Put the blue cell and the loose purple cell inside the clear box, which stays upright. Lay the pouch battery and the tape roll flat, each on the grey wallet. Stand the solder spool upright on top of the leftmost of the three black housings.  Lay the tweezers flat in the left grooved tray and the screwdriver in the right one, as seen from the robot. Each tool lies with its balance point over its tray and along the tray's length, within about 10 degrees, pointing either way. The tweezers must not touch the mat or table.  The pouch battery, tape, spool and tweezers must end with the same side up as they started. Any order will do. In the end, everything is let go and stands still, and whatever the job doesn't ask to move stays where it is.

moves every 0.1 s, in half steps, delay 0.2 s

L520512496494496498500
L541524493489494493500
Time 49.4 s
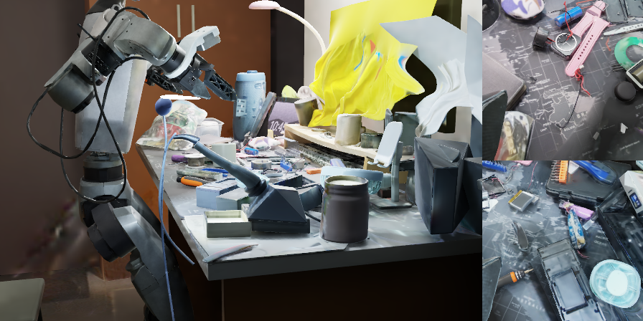C510 R492520520566558547557503418082e426513505 L457525657580558487490492401082e396521640

L571542488481484492493
L590556483478478494493
L604570480480470502491
L608576478481466509494
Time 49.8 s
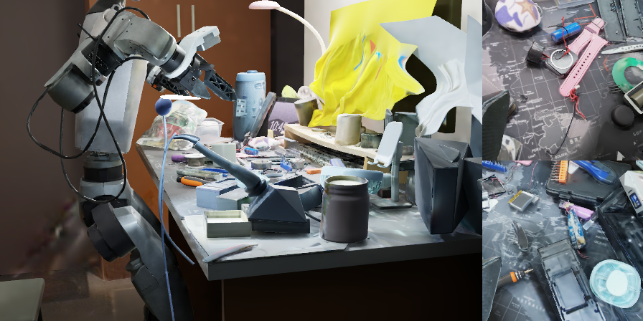C510 R492520520566558547557503418082e426513505 L466529655584552487495484401078e403527638

L586562481489472513495
L559548487493478513500
L541536491497484514500
L541526489497486512500
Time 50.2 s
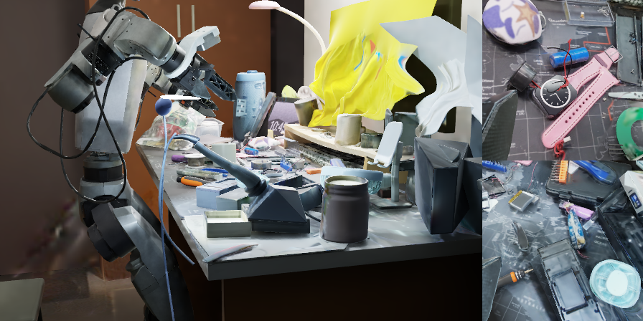C510 R492520520566558547557503418082e426513505 L483541652584554498515473405070e420535634

L545522484497488514500e525494514
L548520480497488514500e533494513
L552518472495490516494
L552522480501486518494
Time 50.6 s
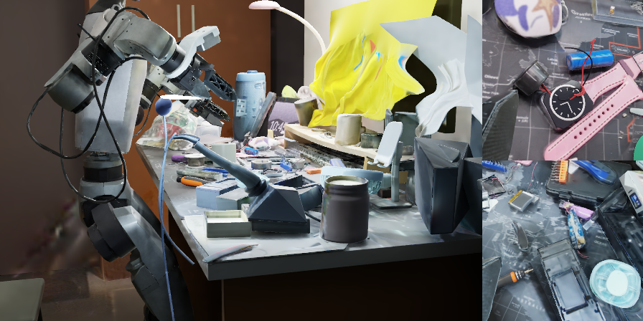C510 R492520520566558547557503418082e426513505 L490547653578561508529475408069e426536632

L554526476504488524494
L552530480509488533500
L546524482511492533500
L537518483511494533500
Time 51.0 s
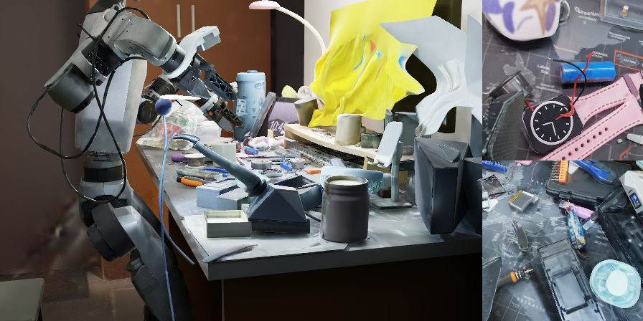C510 R492520520566558547557503418082e426513505 L498552651568571517542481411062e436535632

L529512484512496529500
L527508486512498525500
L519502489509502515500
L515494493506502504500
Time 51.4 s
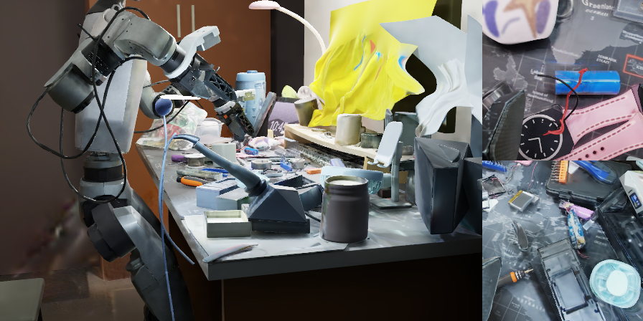C510 R492520520566558547557503418082e426513505 L504556650551582525550495414061e446531630

L513488493
L515484493504504496500
L515482493502504494500
L517482493502504494500
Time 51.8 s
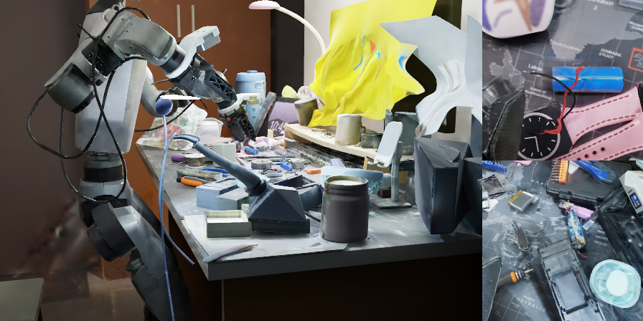C510 R492520520566558547557503418082e426513505 L504558649545585527551500414061e449530629

L513486493502504496500
L508490495
L504494498
hold
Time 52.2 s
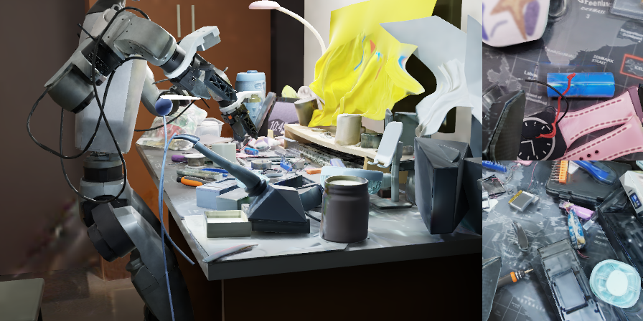C510 R492520520566558547557503418082e426513505 L505556649547584527550500413061e450530629

hold
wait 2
L502510500496500506500
L504522502491500513500
L506534504488498521500
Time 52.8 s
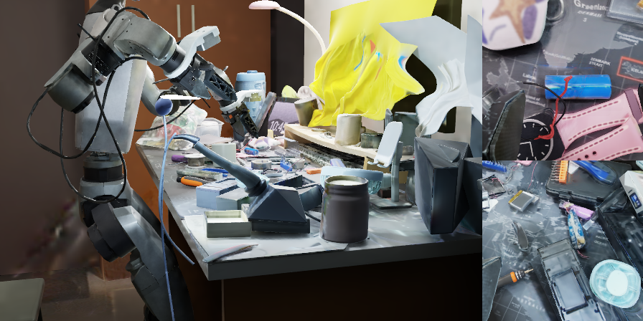C510 R492520520566558547557503418082e426513505 L506556649547584527549500413061e451529629

L504538506486496525500
L502540504488496523500
L498540504490496519500e506476531
L496536504495498512500e494486528
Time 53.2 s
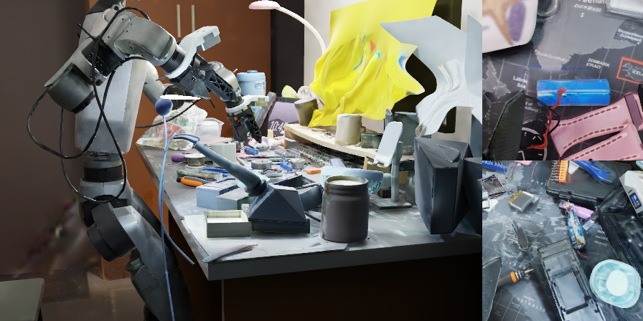C510 R492520520566558547557503418082e426513505 L507560649538590521550499413061e454526632

L498532500496498506500
L500520494
L498510502
L497504508
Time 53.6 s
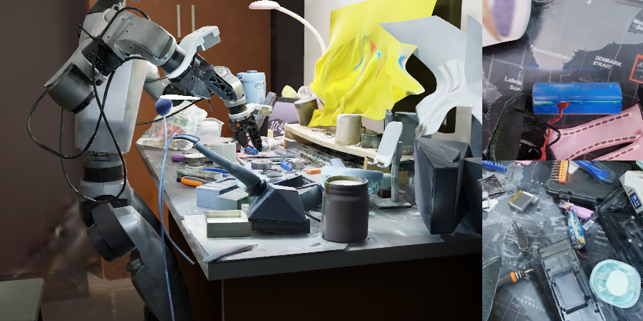C510 R492520520566558547557503418082e426513505 L507565649532593518550500413061e454523635

L498504506
L496504506500498502460
L498500506500498500460
L498500504500500500460
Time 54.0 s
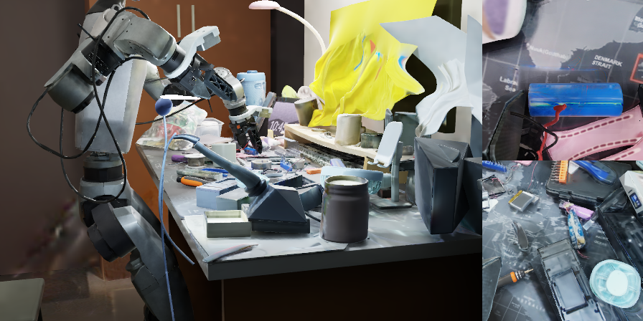C510 R492520520566558547557503418082e426513505 L507566649531593518550500414055e454523635

L500500502500500500460
L500500502500500500460
hold
hold
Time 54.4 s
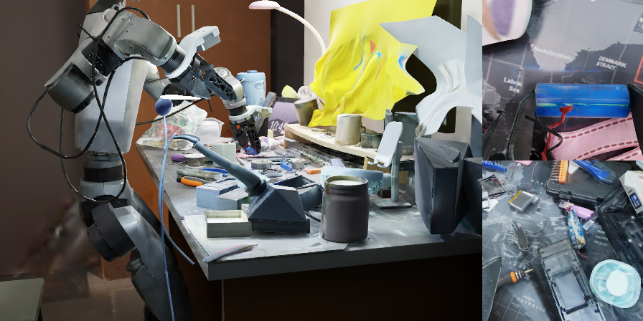C510 R492520520566558547557503418082e426513505 L507566649531593519551500414049e454523636

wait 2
L500490500
L500480500
L502462498505500490490
L506450494508502481490
L517436485517512463490e466524503
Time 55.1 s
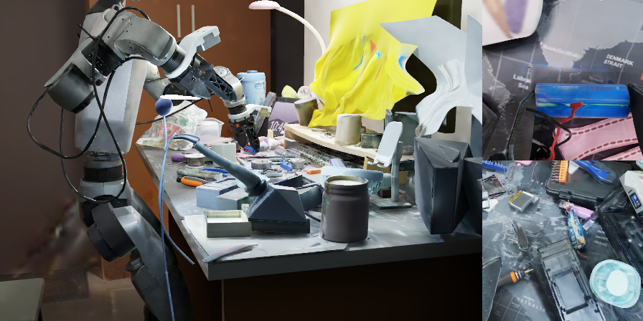C510 R492520520566558547557503418082e426513505 L506565650530593520551501414049e453523636

L526428478524524454490e453524516
L544448449522532452490
L558472426516536453490
L547490441513528465490
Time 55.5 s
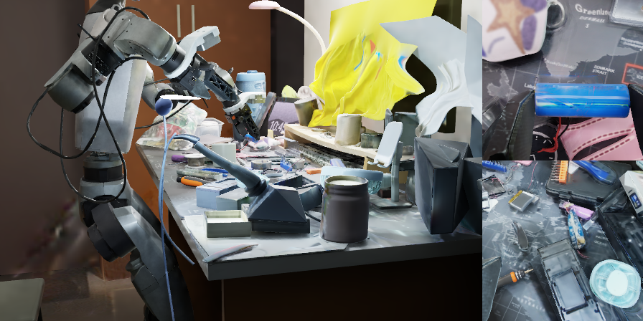C510 R492520520566558547557503418082e426513505 L508556649549583526545501411049e448527636

L535492463510522471490
L520492479505512482490
L511492491503504490490
L504494496
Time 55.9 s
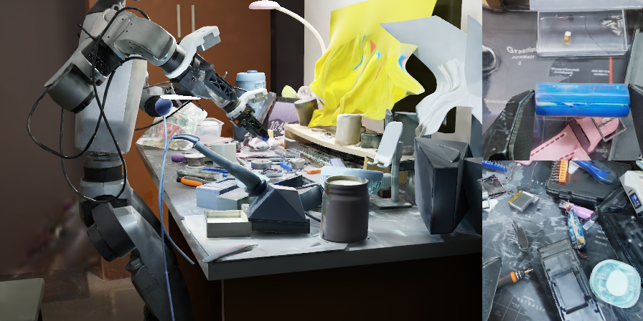C510 R492520520566558547557503418082e426513505 L515555640568570521529500404049e444529637

L502496498
L502496498
L502496498
hold
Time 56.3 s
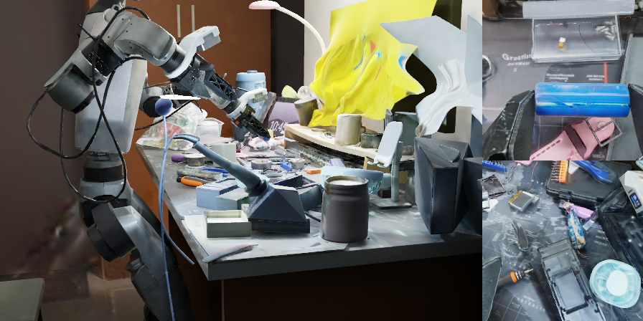C510 R492520520566558547557503418082e426513505 L516554639570569521528501404049e443529637

hold
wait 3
L519512508
L537524513500498500490
L551540518500496502490
